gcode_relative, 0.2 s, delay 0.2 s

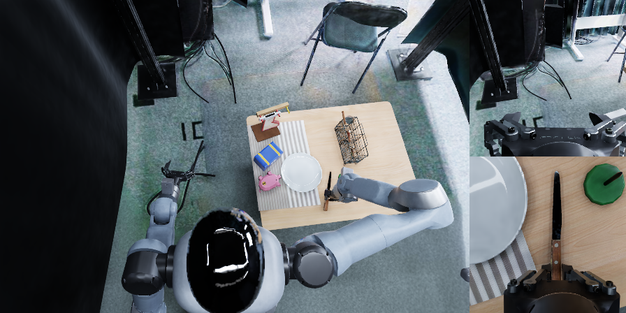R 258 -477 16, -2 0 -100, -26 -96 0, 16. L 431 211 118, 82 -12 -56, -15 -99 -1, 103. Camera 33 -9 1393, 31 -2 -95, -2 -100 1

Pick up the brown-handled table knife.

T1 G91 G1 X0.3 Y-0.4 Z-0.1 A-0.2 B-0.3 C-0.1 S29.9
T2 G91 G1 X19.9 Y-44.5 Z0.7 A-1.7 B-0.9 C-8.6 S83.8
